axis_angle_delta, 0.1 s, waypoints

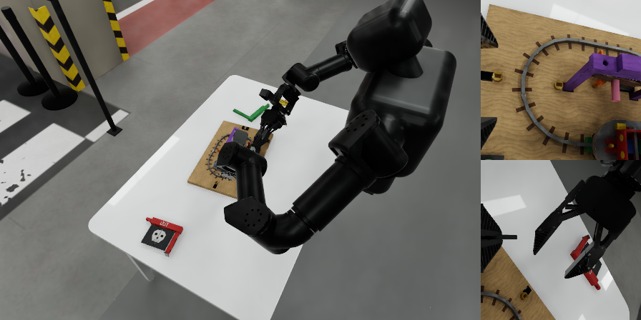R 386 25 200, 11 88 -47, 88 -30 -36, 4. L 458 156 132, 38 -32 -87, -91 -28 -30, 61. Camera 49 745 1082, 31 -55 -78, -87 -50 0

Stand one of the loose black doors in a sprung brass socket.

right position: 1.8 1.8 -0.6; rotation: -0.64 -0.37 0.67 13.8; gripper: 0.0
left position: 0.0 -0.1 0.0; rotation: 0.01 -0.34 -0.94 0.2; gripper: 6.3
